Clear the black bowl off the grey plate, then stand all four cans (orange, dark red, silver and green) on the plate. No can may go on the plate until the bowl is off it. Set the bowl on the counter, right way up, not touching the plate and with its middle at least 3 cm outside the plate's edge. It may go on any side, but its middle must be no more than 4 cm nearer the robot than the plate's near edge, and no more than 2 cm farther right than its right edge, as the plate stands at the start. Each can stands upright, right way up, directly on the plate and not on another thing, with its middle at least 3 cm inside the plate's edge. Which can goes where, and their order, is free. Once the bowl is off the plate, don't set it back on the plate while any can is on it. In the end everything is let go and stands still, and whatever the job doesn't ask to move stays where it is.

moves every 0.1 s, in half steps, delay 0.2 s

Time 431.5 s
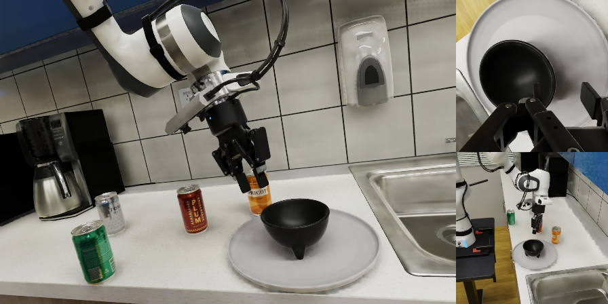C509 R506540369520595476435532569048e449410295

R513490509
R510492506
R510492506
R507494505
R506496504
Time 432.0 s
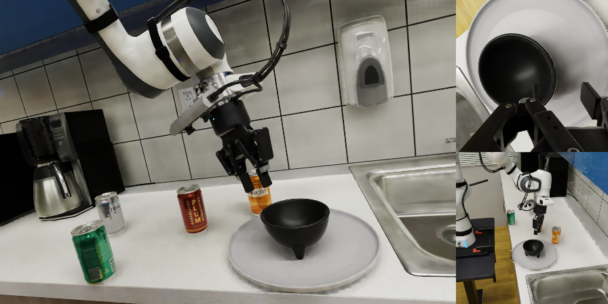C509 R507539370521595476436532570048e450411296

hold
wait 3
R502514495
R505528493
R511550486
R516570483
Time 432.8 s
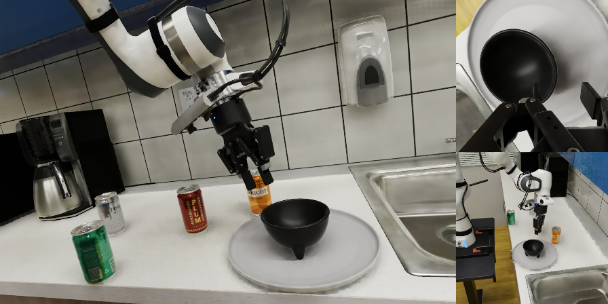C509 R508540371522594476437533570048e451411297

R516576483
R512576480
R506558486
R502538490
R497520495
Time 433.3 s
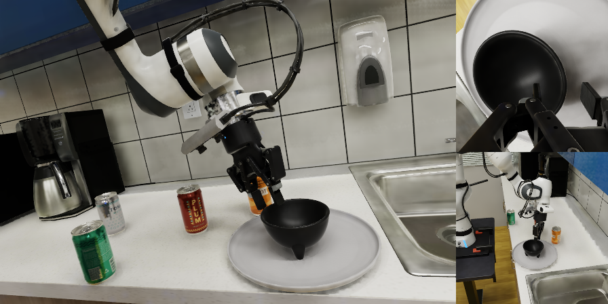C509 R512551368522594474437534570048e455413302

R495508498
R495502498
R495502498
R495502498503498501460
R495502498503498501460
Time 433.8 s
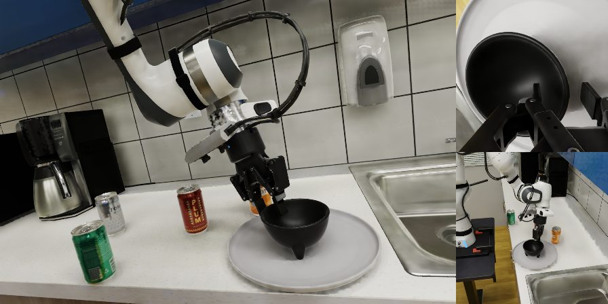C509 R512553367522594474437534570048e457414304

R494502496503498501460
R496500496503500501464
R497498495503500501473
R500496496500500500483
R498494496500500500491
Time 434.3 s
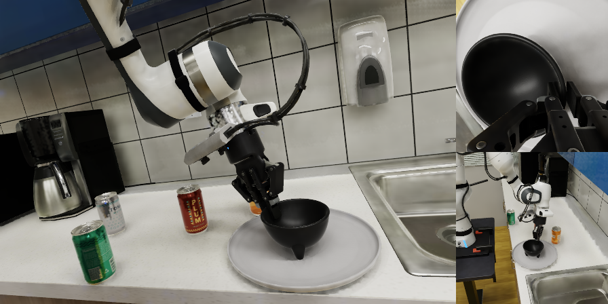C509 R512554367522595475437533570009e457414304

R498494496500500500491
R499494498500500500491
R499494498
R500496500
hold
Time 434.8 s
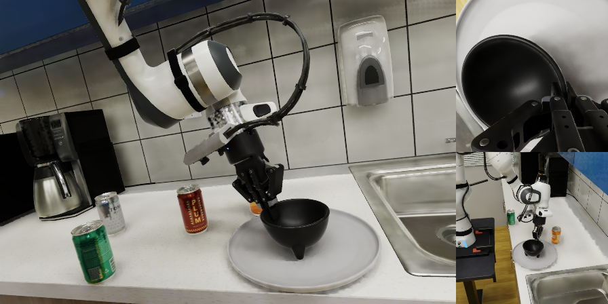C509 R512554367522595476437533570009e457414303

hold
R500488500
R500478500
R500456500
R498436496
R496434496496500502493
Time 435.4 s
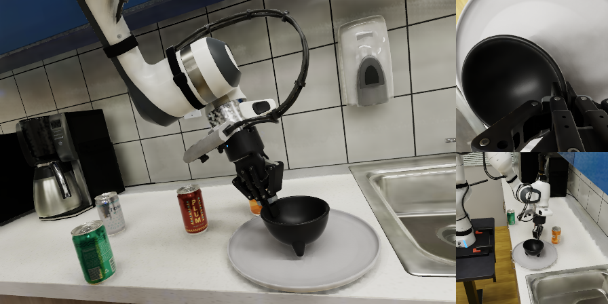C509 R512552368522595477437532571007e455413301

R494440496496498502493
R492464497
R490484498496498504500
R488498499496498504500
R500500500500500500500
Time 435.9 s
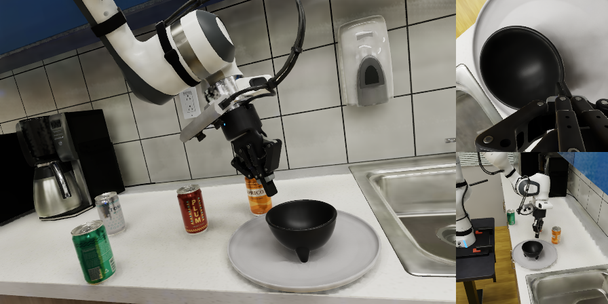C509 R513542367524595478438532571000e451411296

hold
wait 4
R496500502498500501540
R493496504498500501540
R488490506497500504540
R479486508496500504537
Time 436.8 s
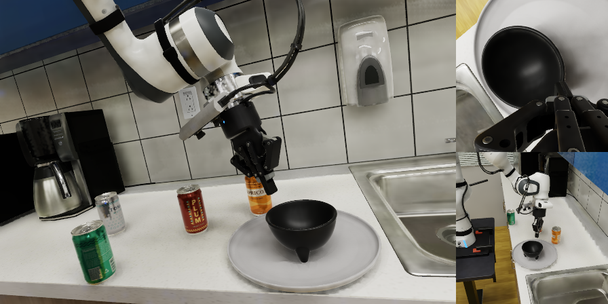C509 R513541367524595478438532571011e451411295

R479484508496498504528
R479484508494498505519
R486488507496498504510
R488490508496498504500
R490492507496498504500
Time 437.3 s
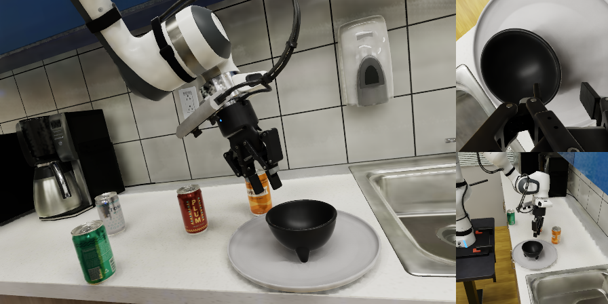C509 R511540367523595477437532571048e450411295

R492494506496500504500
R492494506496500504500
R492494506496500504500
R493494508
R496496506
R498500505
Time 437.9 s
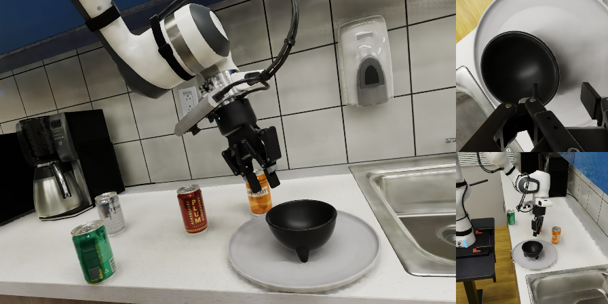C509 R510539368522595476437532571048e450410295

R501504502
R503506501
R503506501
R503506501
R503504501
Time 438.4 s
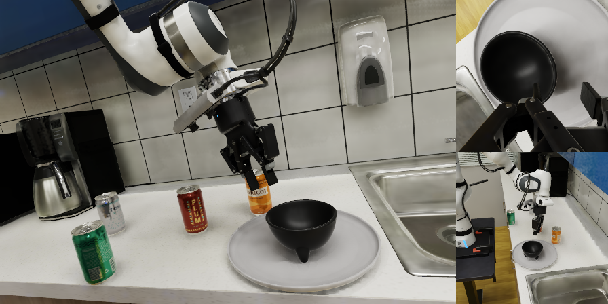C509 R510539368521595476437532570048e450411295

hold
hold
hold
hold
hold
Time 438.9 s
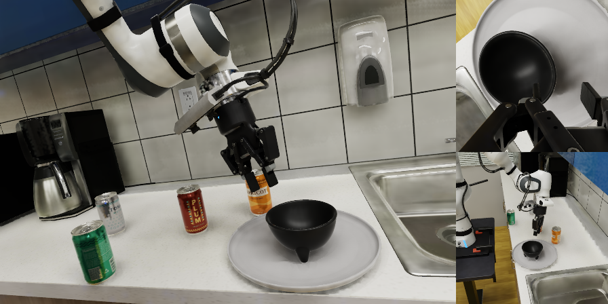C509 R510539368521595475436532570048e451411296

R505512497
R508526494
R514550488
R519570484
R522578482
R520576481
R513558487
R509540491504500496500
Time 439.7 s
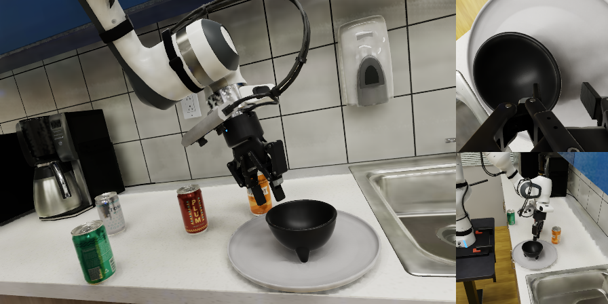C509 R513549366519595474436532569048e454412300

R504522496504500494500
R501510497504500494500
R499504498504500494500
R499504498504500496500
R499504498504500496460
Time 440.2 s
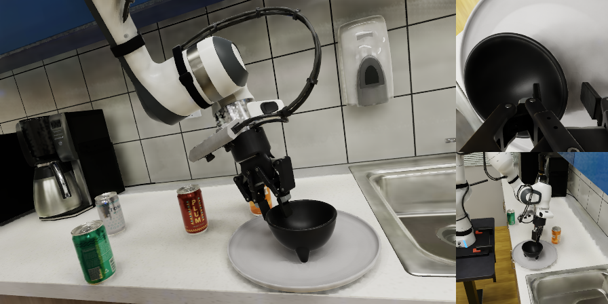C509 R514554365520594473435533569048e457414303

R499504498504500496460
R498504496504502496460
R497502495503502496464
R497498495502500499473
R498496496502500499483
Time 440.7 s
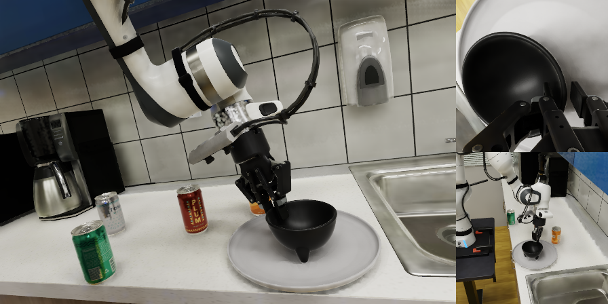C509 R514554365521594475436533570017e457414303

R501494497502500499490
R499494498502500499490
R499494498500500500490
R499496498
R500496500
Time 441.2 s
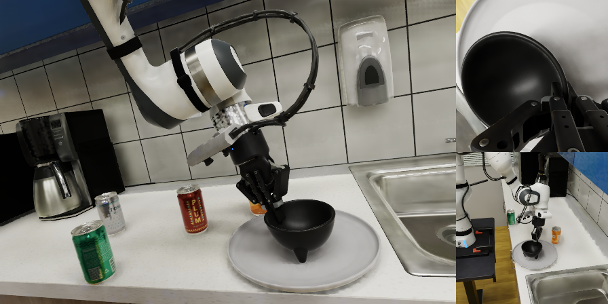C509 R513554365522595476436532570009e457414302

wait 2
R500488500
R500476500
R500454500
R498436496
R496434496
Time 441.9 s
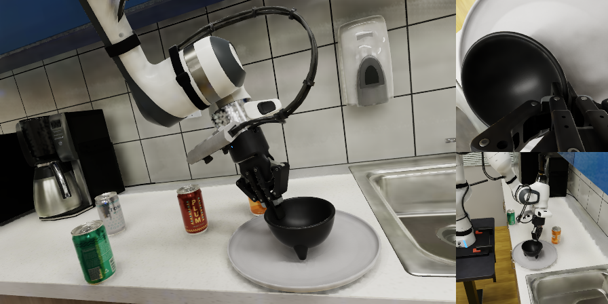C509 R514552365523595477437532571009e455413300

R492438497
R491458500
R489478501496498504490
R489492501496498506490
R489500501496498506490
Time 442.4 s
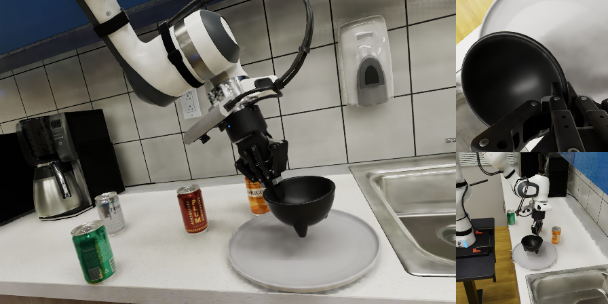C509 R515542365524594477438533571009e452411296

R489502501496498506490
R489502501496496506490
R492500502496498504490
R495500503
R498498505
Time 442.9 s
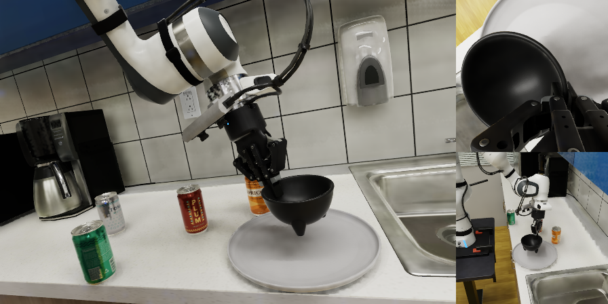C509 R514543364522595476437533571009e451411295

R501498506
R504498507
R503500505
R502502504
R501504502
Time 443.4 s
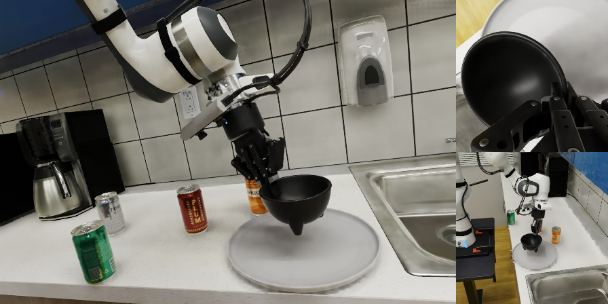C509 R513542364522594475437533570009e451411295

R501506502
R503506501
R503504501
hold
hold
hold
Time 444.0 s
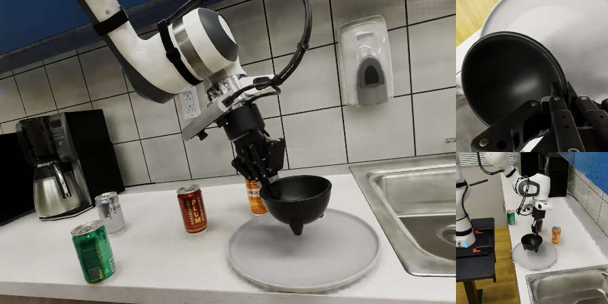C509 R513543365522594475437533570009e452411296

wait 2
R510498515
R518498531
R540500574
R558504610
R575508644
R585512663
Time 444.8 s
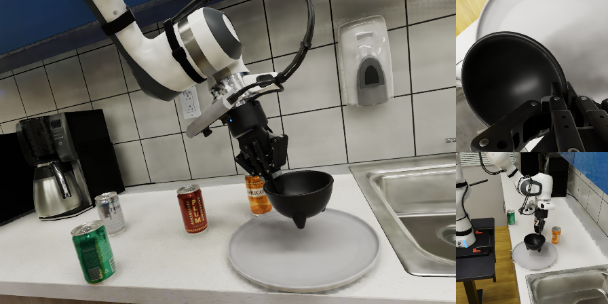C509 R518541372522595476437533571009e455414301

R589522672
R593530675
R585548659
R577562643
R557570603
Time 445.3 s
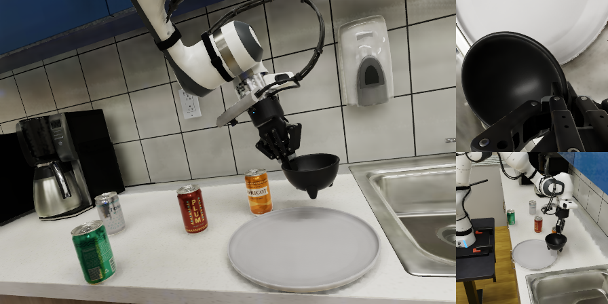C509 R532542399523594476437533571009e467425319

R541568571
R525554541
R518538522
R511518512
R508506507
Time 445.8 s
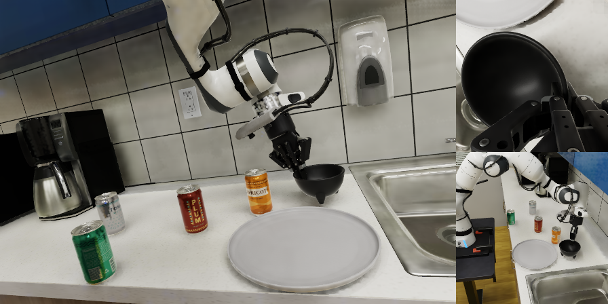C509 R538554412522594475437533571009e474439331

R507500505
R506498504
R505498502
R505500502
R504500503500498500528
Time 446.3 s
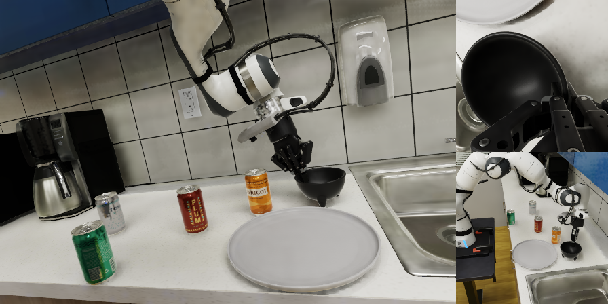C509 R539555413522594475437533571009e475441333

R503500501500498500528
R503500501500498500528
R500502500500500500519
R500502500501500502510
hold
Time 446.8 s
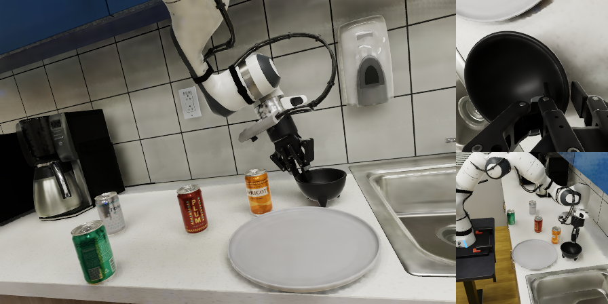C509 R540555413522594475437533570036e475441333

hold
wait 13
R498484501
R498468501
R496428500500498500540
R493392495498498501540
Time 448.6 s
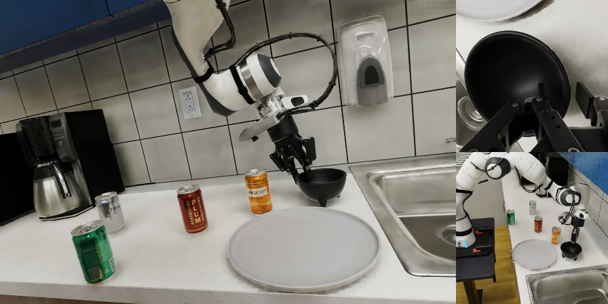C509 R540554414521595476436532570038e475440332

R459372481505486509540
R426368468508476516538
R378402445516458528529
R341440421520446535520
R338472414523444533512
